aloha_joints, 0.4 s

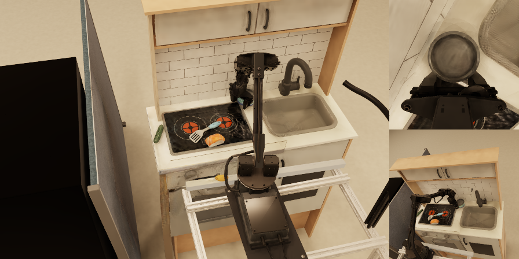R joints -9 48 -11 1 51 -138, 410 -64 19, 1 0 -100, -80 -60 -1, 46. Camera -592 247 980, 68 -10 -73, -15 -99 0
[-0.155, 0.841, -0.184, 0.025, 0.887, -2.411, 0.83]

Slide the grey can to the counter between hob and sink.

[-0.187, 0.860, -0.226, 0.025, 0.910, -2.461, 0.83]
